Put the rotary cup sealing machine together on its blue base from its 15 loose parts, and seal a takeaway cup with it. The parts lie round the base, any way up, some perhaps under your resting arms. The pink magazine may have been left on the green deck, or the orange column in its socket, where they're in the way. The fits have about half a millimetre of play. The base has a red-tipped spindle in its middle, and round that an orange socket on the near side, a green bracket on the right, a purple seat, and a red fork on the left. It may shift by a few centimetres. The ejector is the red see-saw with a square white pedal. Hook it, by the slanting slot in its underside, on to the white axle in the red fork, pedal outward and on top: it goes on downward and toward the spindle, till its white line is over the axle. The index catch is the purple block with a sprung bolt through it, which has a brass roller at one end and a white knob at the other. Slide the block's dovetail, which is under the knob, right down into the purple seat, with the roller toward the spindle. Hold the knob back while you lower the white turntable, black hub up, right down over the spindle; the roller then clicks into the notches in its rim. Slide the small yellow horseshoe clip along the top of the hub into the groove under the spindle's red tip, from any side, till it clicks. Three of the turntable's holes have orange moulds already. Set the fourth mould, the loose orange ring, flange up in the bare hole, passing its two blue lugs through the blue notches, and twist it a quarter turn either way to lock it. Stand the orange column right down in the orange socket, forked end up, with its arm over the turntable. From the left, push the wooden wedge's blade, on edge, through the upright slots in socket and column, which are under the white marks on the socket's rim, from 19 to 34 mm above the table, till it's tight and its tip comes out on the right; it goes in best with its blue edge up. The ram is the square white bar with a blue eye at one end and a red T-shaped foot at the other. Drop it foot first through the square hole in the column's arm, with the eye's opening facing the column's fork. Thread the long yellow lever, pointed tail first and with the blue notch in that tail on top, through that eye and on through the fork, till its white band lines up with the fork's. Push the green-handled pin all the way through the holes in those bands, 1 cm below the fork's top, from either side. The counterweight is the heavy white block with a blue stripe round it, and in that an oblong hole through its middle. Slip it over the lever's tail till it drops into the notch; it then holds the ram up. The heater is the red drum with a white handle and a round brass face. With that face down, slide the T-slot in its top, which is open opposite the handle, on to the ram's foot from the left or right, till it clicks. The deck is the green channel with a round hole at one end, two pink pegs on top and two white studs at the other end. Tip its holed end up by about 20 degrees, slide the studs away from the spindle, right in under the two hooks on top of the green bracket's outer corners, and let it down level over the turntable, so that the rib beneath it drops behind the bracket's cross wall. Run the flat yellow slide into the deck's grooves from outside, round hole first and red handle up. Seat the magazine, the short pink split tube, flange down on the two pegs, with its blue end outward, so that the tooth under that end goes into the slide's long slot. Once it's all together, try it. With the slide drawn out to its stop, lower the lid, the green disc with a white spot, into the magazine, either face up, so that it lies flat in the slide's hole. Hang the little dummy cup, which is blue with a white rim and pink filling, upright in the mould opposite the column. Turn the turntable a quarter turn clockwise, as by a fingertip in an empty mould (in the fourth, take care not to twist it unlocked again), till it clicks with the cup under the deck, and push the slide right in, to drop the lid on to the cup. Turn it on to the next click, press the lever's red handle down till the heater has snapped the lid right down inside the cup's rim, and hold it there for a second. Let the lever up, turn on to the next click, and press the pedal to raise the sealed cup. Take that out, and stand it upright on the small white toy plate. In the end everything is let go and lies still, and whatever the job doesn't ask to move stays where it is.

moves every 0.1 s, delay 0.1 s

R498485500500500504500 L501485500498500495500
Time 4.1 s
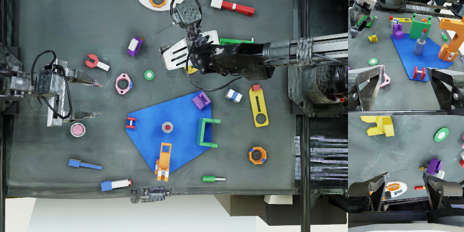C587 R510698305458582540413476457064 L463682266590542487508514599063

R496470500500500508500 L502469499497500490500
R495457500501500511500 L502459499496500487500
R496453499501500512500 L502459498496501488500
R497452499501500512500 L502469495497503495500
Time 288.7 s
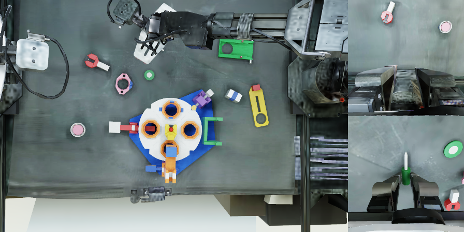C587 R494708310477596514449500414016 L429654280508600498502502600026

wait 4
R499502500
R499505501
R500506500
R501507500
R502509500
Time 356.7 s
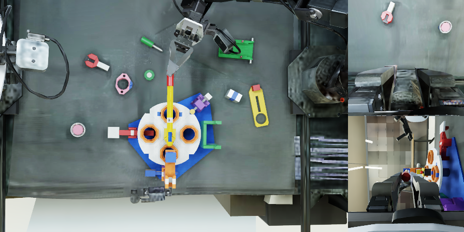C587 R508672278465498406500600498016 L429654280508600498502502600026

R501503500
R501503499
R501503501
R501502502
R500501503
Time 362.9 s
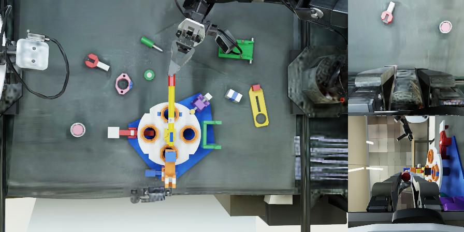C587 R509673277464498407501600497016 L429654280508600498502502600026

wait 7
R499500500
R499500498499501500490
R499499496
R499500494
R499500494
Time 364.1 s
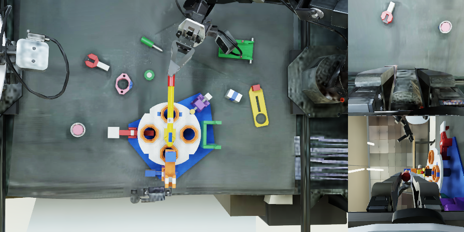C587 R508672277463497407500600497016 L429654280508600498502502600026

R500501492
R500501492
R500500491
R500501491
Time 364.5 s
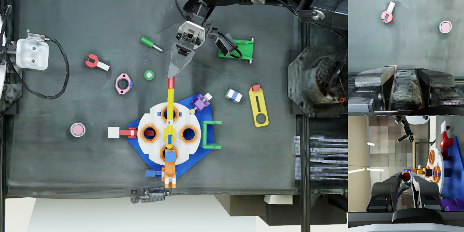C587 R508672276463497407500600497016 L429654280508600498502502600026

R500500489
R500501489
R500500488
R500501489
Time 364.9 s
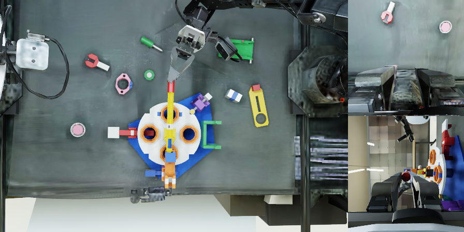C587 R508672273463497407500600497016 L429654280508600498502502600026

R500501491
R500501493
R500501494
R499500494
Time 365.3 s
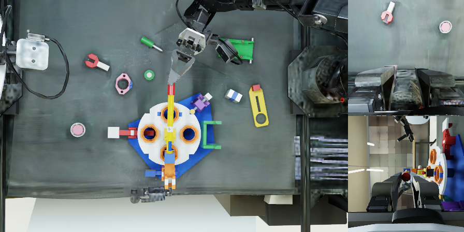C587 R508672272462497407500600497016 L429654280508600498502502600026

R499500494
R499501494
R499500494
R499500494
R500501494
R500501494
R499501495
R499500495
R499500495
R499500495
R500500495
R499500495
R499500495
R500500496
R500500495
R500500495
R500500495
R500500495
R500500492
R500500489
R500500488
R500501489
R501501490
R501501490
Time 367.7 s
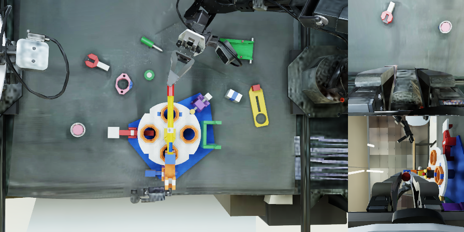C587 R508672272461497408500600497016 L429654280508600498502502600026

R501501490
R501501490
R501501490
R501501490
R501501490
R502501490
R502501490
R502501490
R501501490
R502501490
R501500496500498500490
R500500502500499500490
R500501507
R500501513500500500490
R500501518
R500502522499500499490
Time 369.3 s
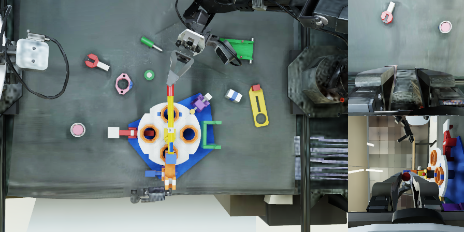C587 R508672272462497408499600497016 L429654280508600498502502600026

R500503525
R499503521
R499504518500500498490
R500504517
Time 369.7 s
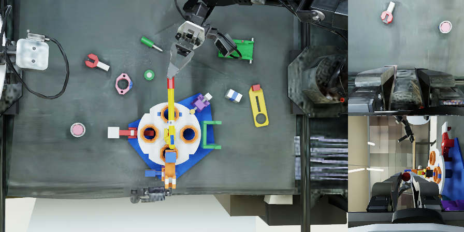C587 R508672276463497407499600497016 L429654280508600498502502600026

R500503515
R500503510
R500502505
R500502501
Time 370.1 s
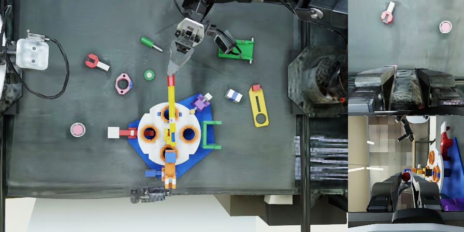C587 R508672277464497407500600497016 L429654280508600498502502600026

R501502501
R501502502
R501501504
R500500505
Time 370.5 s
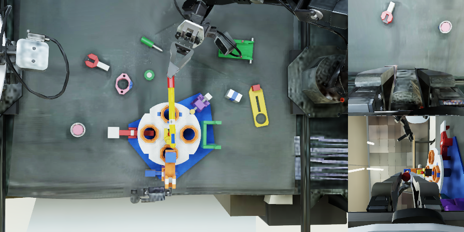C587 R508673276464497407500600497016 L429654280508600498502502600026

R500500505
R500500505
R500500505
R501500505
R500500505
R501500505
R500500505
R501500504
R501500504
R500501504
R500501505
R500501505
R501501505
R501500504
R500501505
R500501505
R500501505
R500501505
R500501505
R500501505
R500500505
R501500504
R500501505
R501500504
R500500505
R500501505
R500501505
R500501505
R500501505
R500500505
R500500504
R500500503
hold
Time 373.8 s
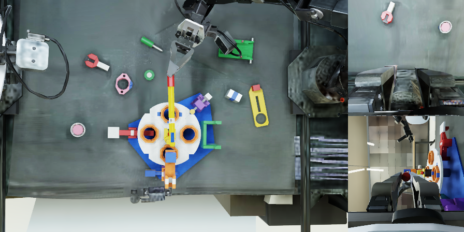C587 R508673277463497407500600497016 L429654280508600498502502600026

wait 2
R500500499500502499490
R499499498500503499490
R499499496499503499490
R499499494
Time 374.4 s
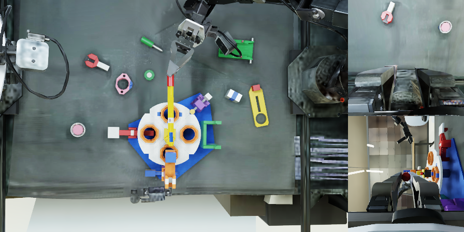C587 R508673277461498408501600497016 L429654280508600498502502600026

R500499493
R500499492
R501499490
R501500490
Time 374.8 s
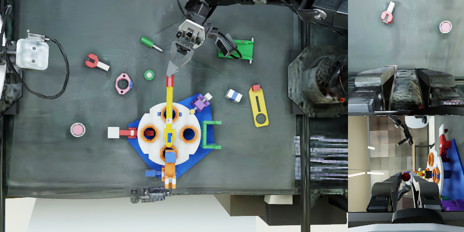C587 R508672277459497409502600496016 L429654280508600498502502600026

R501499489
R500499489
R500499487
R500500487
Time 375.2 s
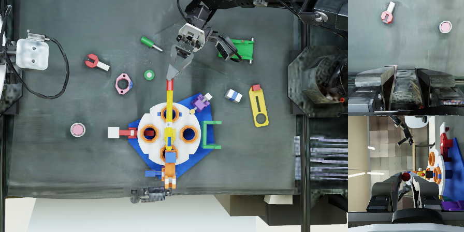C587 R508672275459497409502600496016 L429654280508600498502502600026

R501500486
R501499489
R501500491
R501500491
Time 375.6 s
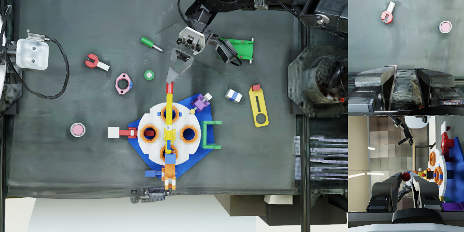C587 R507672273459497409502600496016 L429654280508600498502502600026

R501500491
R501500491
R501500491
R501500491
R501500491
R501500491
R501500491
R501500491
R501500491
R500500492
R500500492
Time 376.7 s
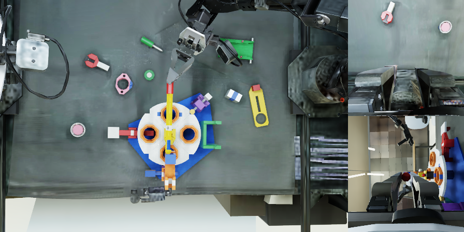C587 R508672273458497409502600496016 L429654280508600498502502600026

R501500492
R500500498
R500501503500500500490
R499500508
R499501513
R498501517
R498502520
R497502522
R497503520
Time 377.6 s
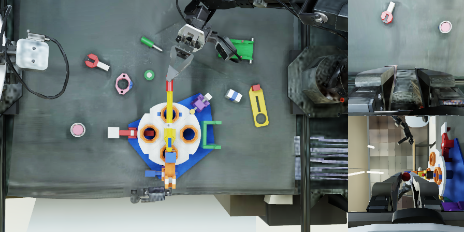C587 R507672275460497408501600497016 L429654280508600498502502600026

R497503517499501499490
R497502515
R498501510
R499501506
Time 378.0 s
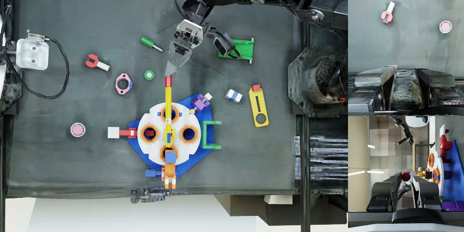C587 R507672277461497408501600496016 L429654280508600498502502600026

R500501503
R500501504
R500501504
R500500505
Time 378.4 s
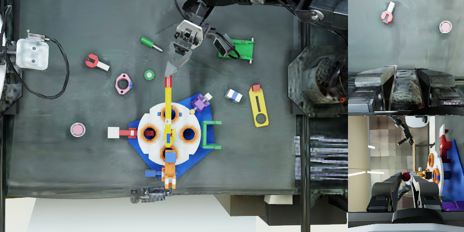C587 R507673277460497408501600496016 L429654280508600498502502600026

R500500506
R500500506
R500500506
R500500505
R500500506
R500500506
R500500505
R500500505
R500500505
R500500505
R500500504
R500500503
hold
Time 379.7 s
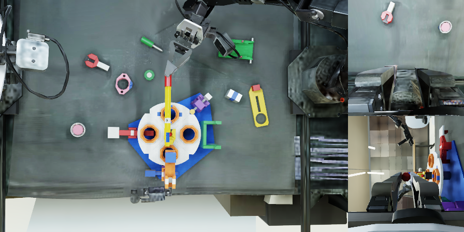C587 R507673277460497409501600496016 L429654280508600498502502600026

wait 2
R501499499
R501500497
R501499496
R501499494
R500499493
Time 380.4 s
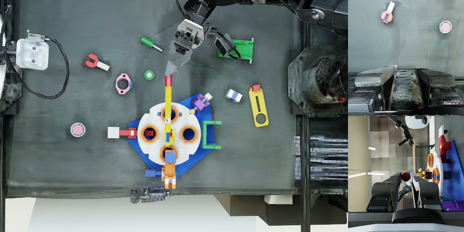C587 R507673277459497409502600495016 L429654280508600498502502600026

R500499493
R500499491
R500499491
R500499489
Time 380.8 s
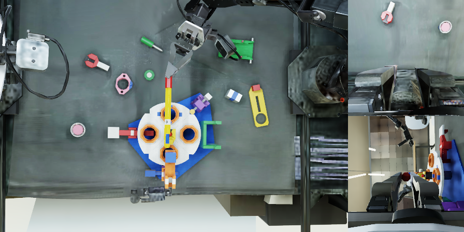C587 R507673276458497409502600495016 L429654280508600498502502600026

R499499489
R500499488
R500499487
R500499487
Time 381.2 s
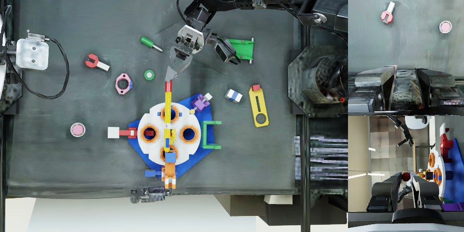C587 R507673273458497409502600495016 L429654280508600498502502600026

R500499489
R500499491
R500500491
R500499491
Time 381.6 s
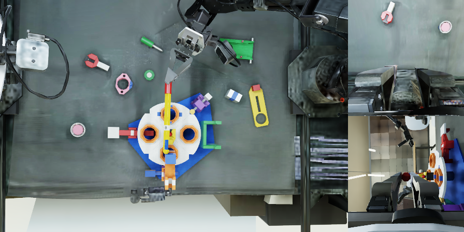C587 R507673273457497410502600495016 L429654280508600498502502600026

R500499491
R500500491
R501499491
R501500491
R501500491
R501500491
R501500491
R501499491
R500500492
R500500491
R501500497
R500500502500499500490
R500501507
R500500512
R500500516
R499501518
R499501517
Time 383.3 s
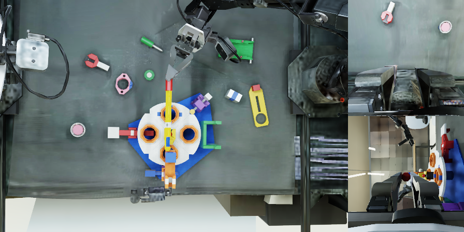C587 R507672275459497409501600496016 L429654280508600498502502600026

R499501513
R500501510500499500490
R500501507
R500500503
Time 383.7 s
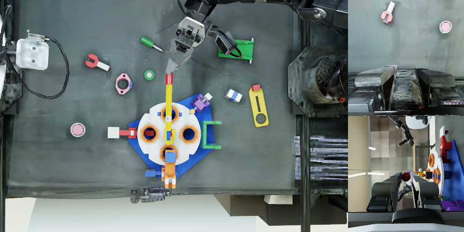C587 R507672278459497409501600496016 L429654280508600498502502600026

R499501500
R499501497
R499501497
R500501498
hold
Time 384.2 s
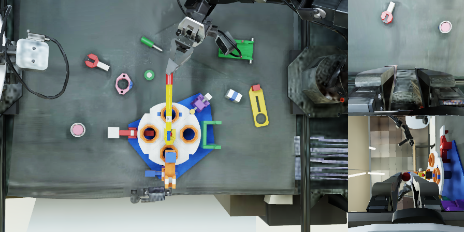C587 R507672278459497409501600496016 L429654280508600498502502600025

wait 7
R500500498
R500500496
R500500495
R500500495
R500500495
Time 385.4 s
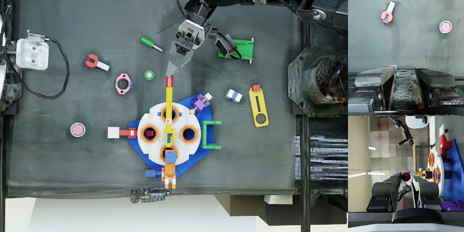C587 R507672276459497409502600495016 L429654280508600498502502600025

R500499495
R500499495
R500498495
R500499494
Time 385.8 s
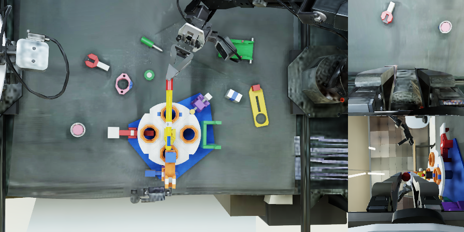C587 R507673275459497409502600495016 L429654280508600498502502600025

R499499493
R500499492
R500499491
R500499491
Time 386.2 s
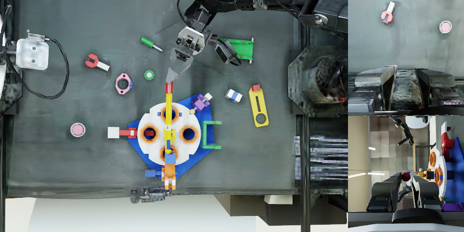C587 R507672273458497409502600495016 L429654280508600498502502600025

R500499490
R500499490
R500500490
R500500490
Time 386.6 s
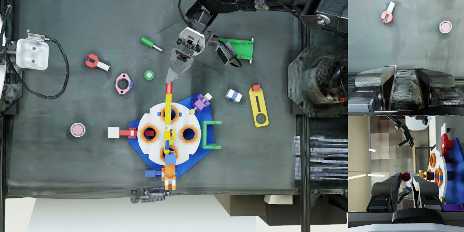C587 R507672273457497410502600496016 L429654280508600498502502600025

R501500490
R500500491
R501500490
R501499490
R501499490
R501500490
R500500491
R500500491
R501500490
R501500490
R500500496
R500500501500499500490
R500500506
R500501511500500500490
R500501516
R499503518500499500490
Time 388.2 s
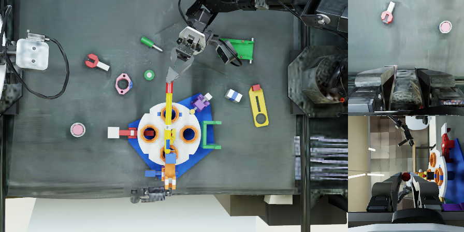C587 R507672274458497409501600496016 L429654280508600498502502600025

R499504517
R499504514
R499503511
R499503510500499499490
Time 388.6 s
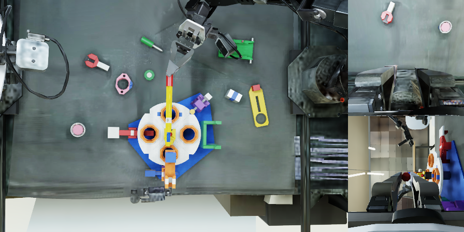C587 R507673278459497409500600496016 L429654280508600498502502600025

R499502505
R499502500
R499501497
R500501497
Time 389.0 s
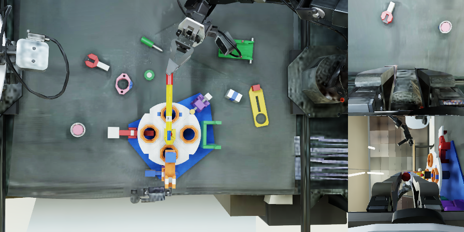C587 R507673278459497409501600496016 L429654280508600498502502600025

R500501498
hold
hold
hold
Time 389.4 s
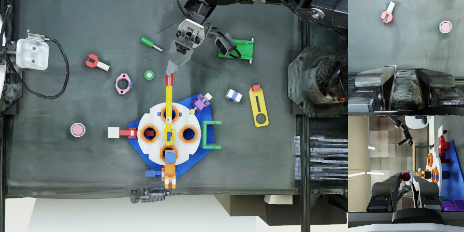C587 R507673278459497409501600496016 L429654280508600498502502600025

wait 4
R500500498
R500500497
R500499495
R500498494
R500499494
R500499494
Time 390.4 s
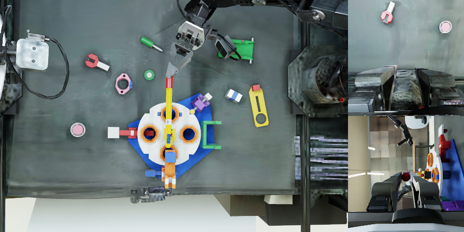C587 R507673276459497409502600496016 L429654280508600498502502600025

R500499494
R500499495
R500498494
R500499493
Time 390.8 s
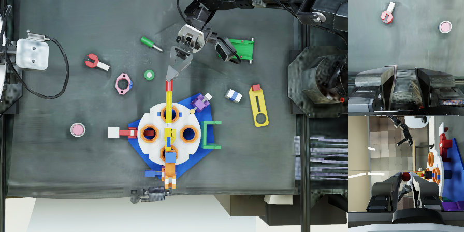C587 R507673274459497409502600496016 L429654280508600498502502600025

R500499492
R500499491
R500500490
R500500489
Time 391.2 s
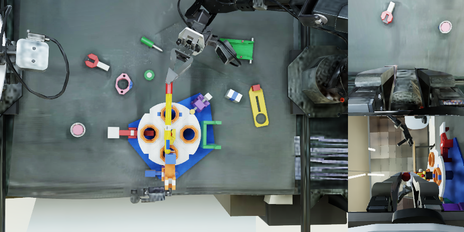C587 R507673273458497409502600496016 L429654280508600498502502600025

R500499490
R501499490
R501500490
R501499490500497501490
R501499490500497501490
R501500490
R501500490
R501500490
R501500490
R501499490500497501490
R501500490
R501500491
R501500492
R501500492
